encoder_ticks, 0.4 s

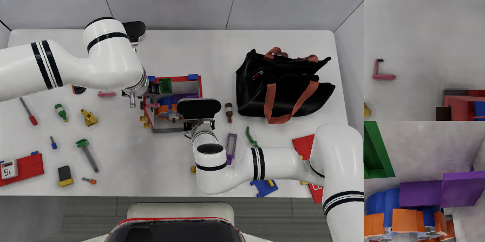R joints 53 109 -151 -95 -160 -83 -86, 355 -58 82, 50 3 -87, 4 -100 0, 15. L joints -90 -76 154 78 84 70 -252, 388 87 222, 18 1 -98, 4 -100 0, 15. Camera 147 -11 866, 25 0 -97, -1 -100 0
2656,3286,326,963,228,1106,1067,15,1021,1179,3800,2938,3009,2849,-815,15

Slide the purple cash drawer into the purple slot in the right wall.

2656,3286,326,964,228,1106,1067,15,1022,1182,3798,2939,3003,2850,-813,15
